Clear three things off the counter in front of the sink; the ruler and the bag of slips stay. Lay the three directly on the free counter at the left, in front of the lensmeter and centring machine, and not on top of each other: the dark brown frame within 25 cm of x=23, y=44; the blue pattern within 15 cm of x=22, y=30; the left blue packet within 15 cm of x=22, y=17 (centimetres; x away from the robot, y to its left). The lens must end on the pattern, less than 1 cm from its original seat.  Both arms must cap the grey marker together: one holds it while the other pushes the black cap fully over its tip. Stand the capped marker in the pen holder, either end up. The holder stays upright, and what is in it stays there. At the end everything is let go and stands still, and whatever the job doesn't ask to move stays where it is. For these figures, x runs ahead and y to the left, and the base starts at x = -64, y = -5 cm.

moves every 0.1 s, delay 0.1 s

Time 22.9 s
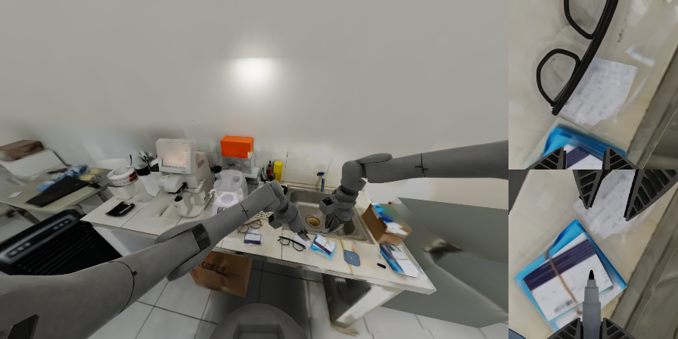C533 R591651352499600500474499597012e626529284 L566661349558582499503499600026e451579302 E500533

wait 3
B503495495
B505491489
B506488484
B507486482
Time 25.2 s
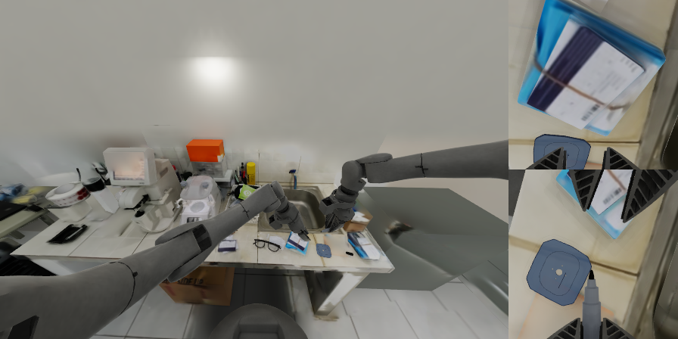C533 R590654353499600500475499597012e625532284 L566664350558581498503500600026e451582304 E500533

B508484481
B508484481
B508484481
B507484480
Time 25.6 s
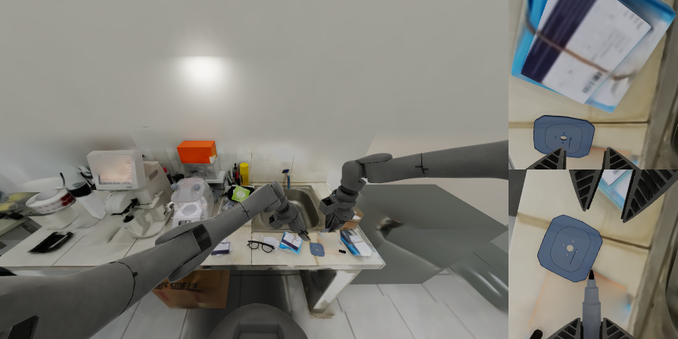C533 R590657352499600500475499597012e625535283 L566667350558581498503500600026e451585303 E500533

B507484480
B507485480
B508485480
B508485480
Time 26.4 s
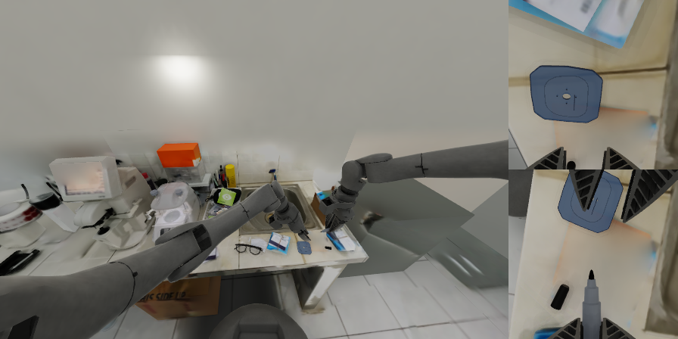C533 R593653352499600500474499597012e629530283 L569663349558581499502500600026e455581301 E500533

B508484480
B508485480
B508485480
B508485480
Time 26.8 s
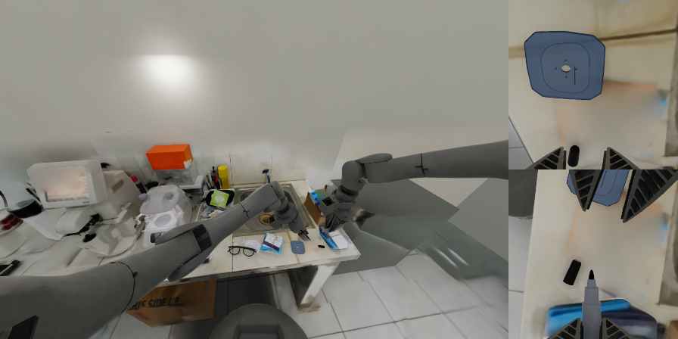C533 R592651352499600500475499597012e626529283 L567661350558581498503500600026e452579303 E500533

B508485480
B508485481
B508485481
B508485481
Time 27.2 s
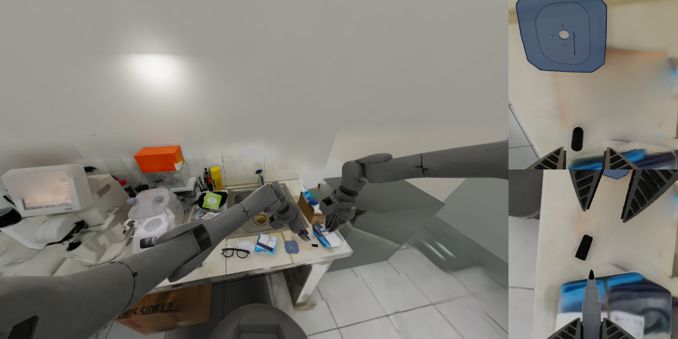C533 R590652354499600500475499597012e625529285 L566661351558581499502500600026e451580304 E500533

B508484480
B508484480
B506488486
B505491492
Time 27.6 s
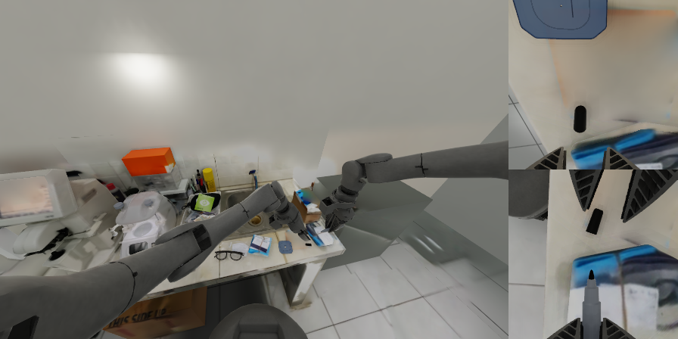C532 R591651354499600500475499597012e626528286 L567660351558581499502500600026e452579303 E500533

B504495496
hold
hold
hold
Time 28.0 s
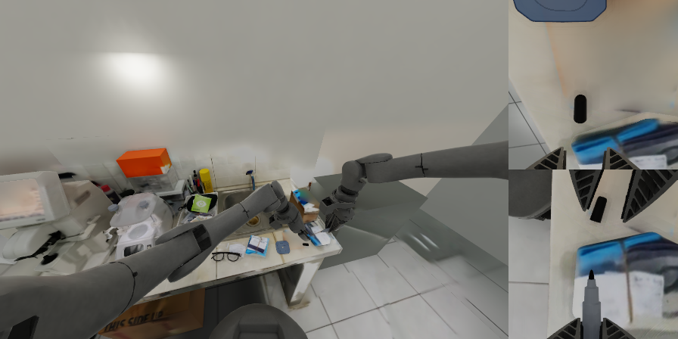C532 R590651354499600500474499597012e625528286 L565660351558581499501500600026e451579303 E500533

hold
L497509498500501500500
L494517497500503500500
L494524496500503500500
L497527496500503500500e505510490
L502522496e510510491
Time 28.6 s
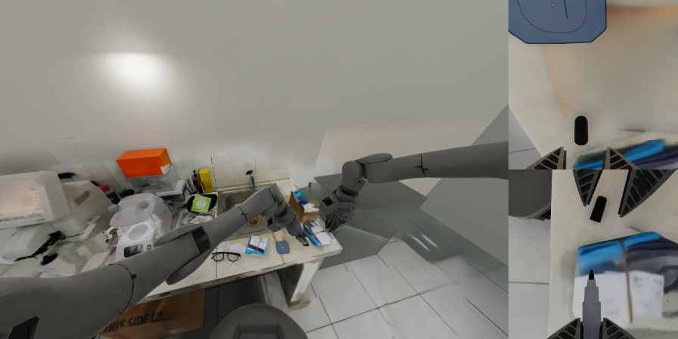C532 R589651354499600500474499596012e625528286 L563668352558582498504499600026e451580302 E500533

L509515493
L508507496
L505504500
L503501500
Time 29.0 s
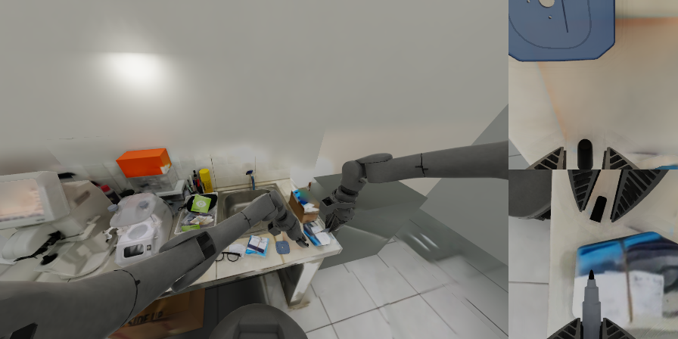C532 R589651354499600500474499596012e625528286 L565673350558581497505501600026e454582300 E500533

hold
hold
hold
L501500501
L501501500
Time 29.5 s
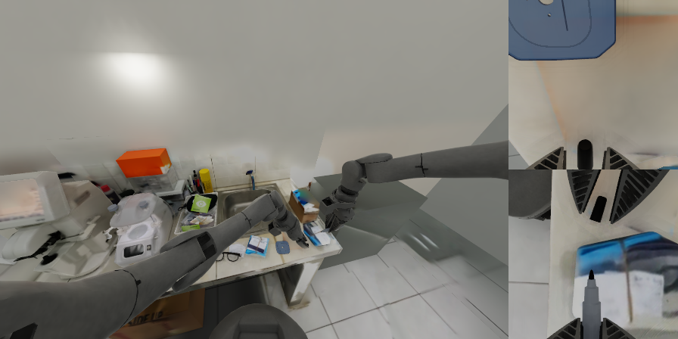C532 R589651354499600500474499596012e625528286 L565673350558581497505501600026e454582300 E500533

L500502501
L499502501
L499502500
L500502500
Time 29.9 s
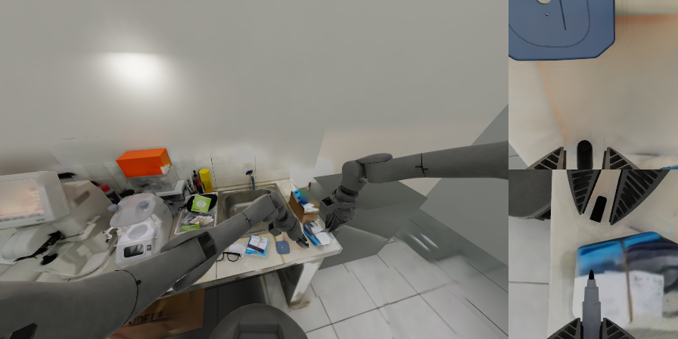C532 R590651354499600500474499596012e625528286 L566673350558581497505500600026e455582300 E500533

L500502500
L500503500
L500502500e502504496
L500500500
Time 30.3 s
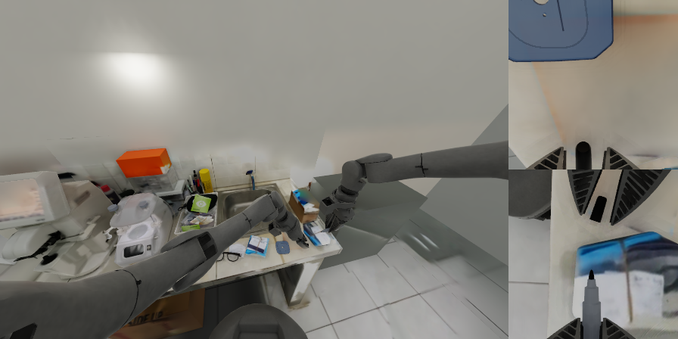C532 R590651354499600500474499596012e625528286 L565673351558582498505499600026e455582300 E500533

L500500500500500500500
hold
hold
hold
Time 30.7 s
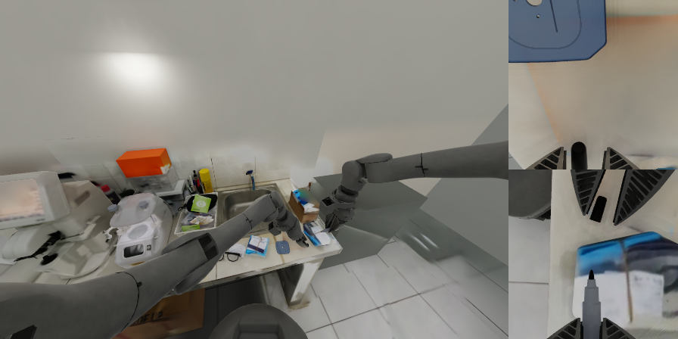C532 R590651354499600500474499596012e625528286 L565673351558582498505499600026e455583299 E500533

L499501500
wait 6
L500501498
L501501496
L501501496
L500501498
hold
hold
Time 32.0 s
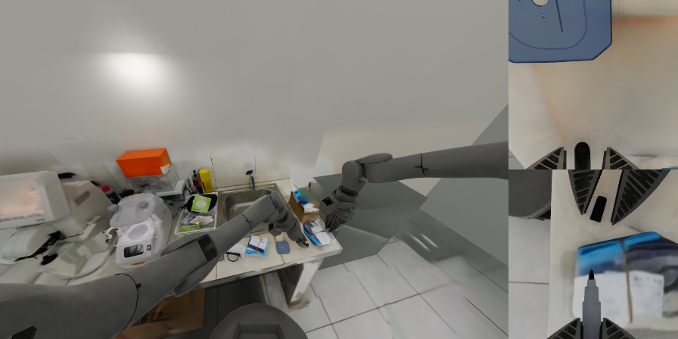C532 R590651354499600500474499596012e625528286 L565673350558581498505499600026e455583299 E500533

L500502499
L500502499
L500502499
L500502499
L500502499
L500502499
L500502499
L500502499
L500502499
L500502499
hold
L500501499
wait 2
L500502499500500500474
L500502499500500500474
L500500501500500500490
L500500501500500500490
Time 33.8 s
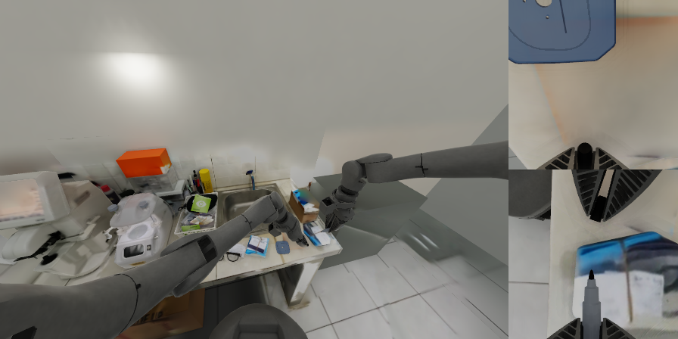C532 R590651354499600500474499596012e625528286 L565673350558581498505499600011e454583299 E500533

L500500500500500500490
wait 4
L497492501
L495483501
L492468502
L490458504
L493457510510504501490
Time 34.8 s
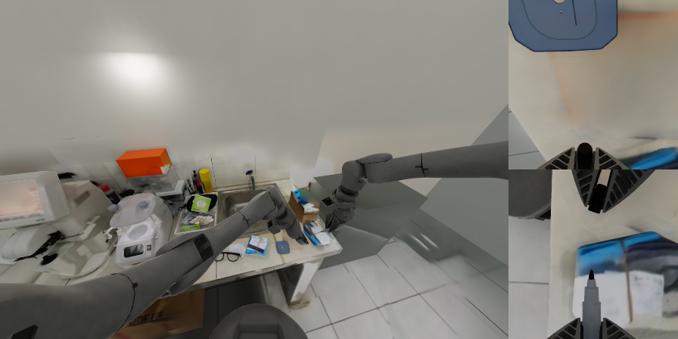C532 R590651354499600500474499596012e625528286 L563663349558581497505500600011e450582299 E500533

L497461515519509502490
L498465517524513503490
L496467518526514504490e476482513
R494501501500501503490 L489470515528514505490e469479513
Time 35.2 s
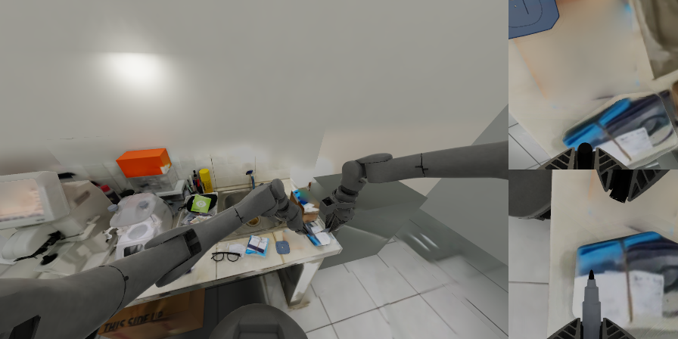C532 R590651354499600500474499596012e626528285 L562651354555583513522471593011e442579302 E500533

R488501502501503507490 L480471515528514505490
R477501504502506514490 L477475511528514507490
R470501503502508519490 L478479507527514508490
R464502504501509523490 L478479504526514509490e475472511
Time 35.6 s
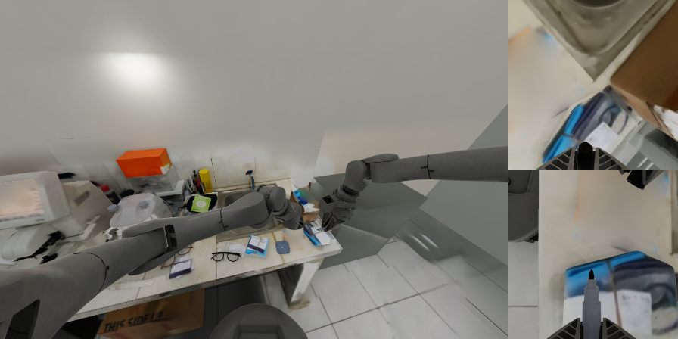C532 R582650356483598503481493598012e627531282 L554642357552579534543442569011e431571306 E500533

R460503504501510526490 L476479505527513510490e477468513
R459503504500510527490 L472473511528512511490
R460504503499510527490 L471473509527511512490
R460504503498510527490 L470476505525511514490
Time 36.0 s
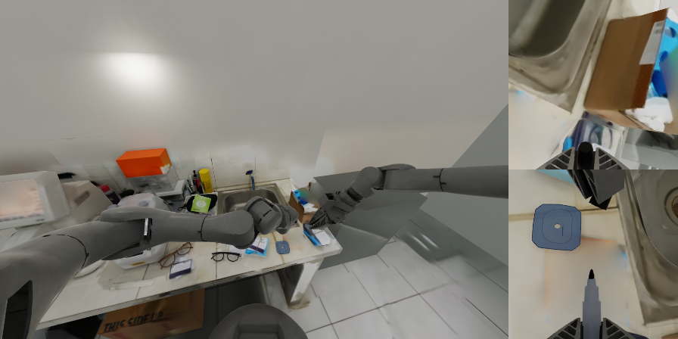C532 R565650359449585509498488599012e628538278 L544635357547570553563431535011e424562309 E500533

R460505502497509527490 L470477504525511514490e489473508
R463505501497507524490 L472476505525510515490e493475509
R466506500497505522490 L472474508525509515490
R472506499497504518490 L481483507522507514490
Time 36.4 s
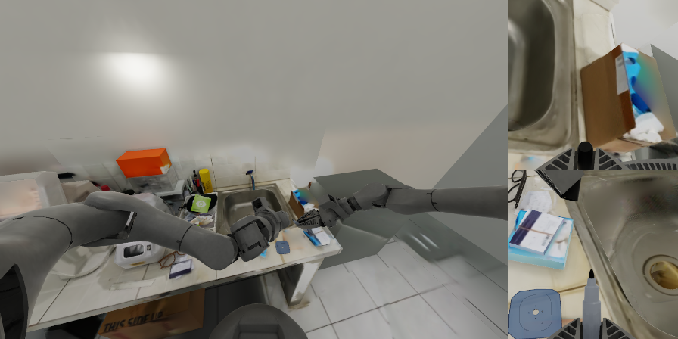C532 R552649361426566514512493599012e626547279 L533629357543561567579439505011e423554312 E500533

R477507496497502514490 L487491510519505512490e618411546
R483505497497502510490 L504490521514502506490e605436534
R486503498498501507490 L513495526511502504490e570470515
R490502498499500505490 L520496519507502500490
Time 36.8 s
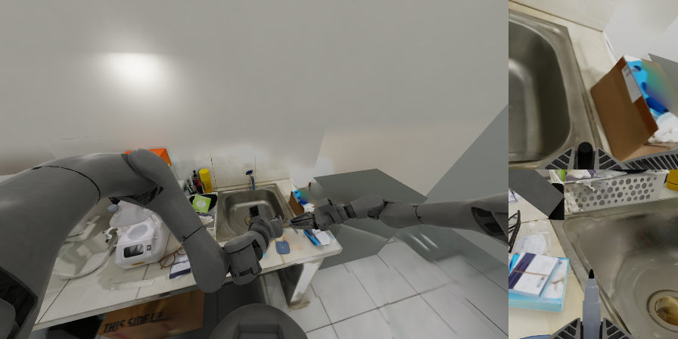C532 R544650361416552515517499599012e622556281 L530631361540552575586451489011e444539321 E500533

R493501499499500504490 L513508506
R496501499 L507510502
R497500500 L505506501e494510498
R497499500 L503503500e493507499
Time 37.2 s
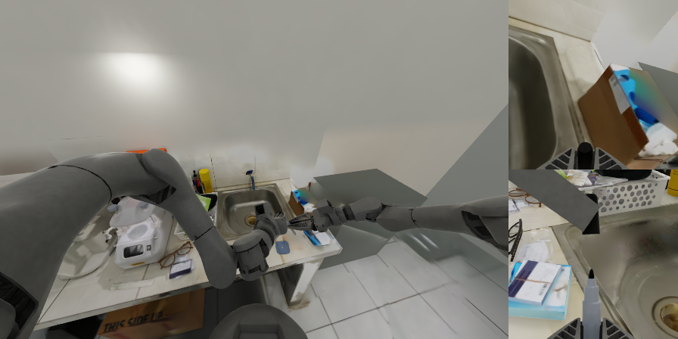C532 R543651361414550514517500599012e621558282 L534633362541551576586450488011e449539321 E500533

R497498501 L499504501
R498499500
hold
hold
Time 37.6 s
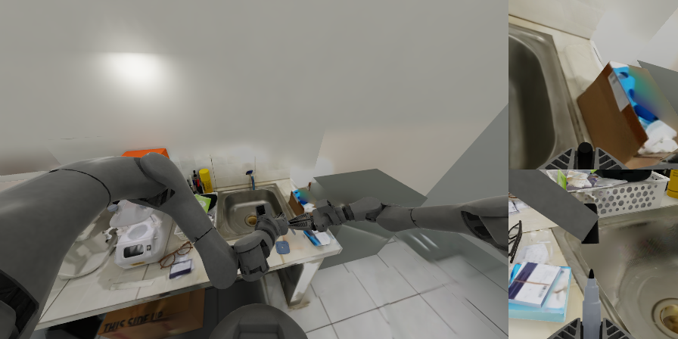C532 R542651361414549515517500599012e621559282 L533634363540551576586450488011e448541321 E500533

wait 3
L501501500
L502502499
L503503499
L504504499
L504505499e495509498
L504506498e494510498
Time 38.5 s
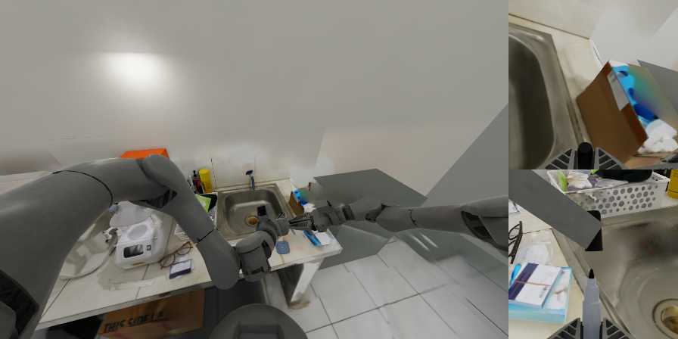C532 R542651361414549515517500599012e621559282 L535634363540551576586450488011e449542321 E500533

L500508499
L502507499
L504505499
L505505499
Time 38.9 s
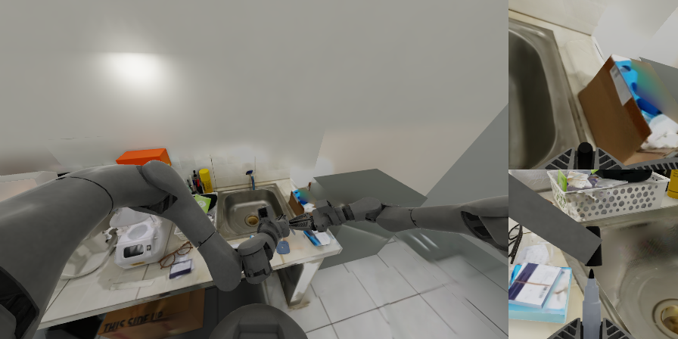C532 R542651361414549515517500599012e621559282 L535637362540552576586450489011e448546320 E500533

L504505499e496508498
L504505499e496509498
L504505499
L504505499
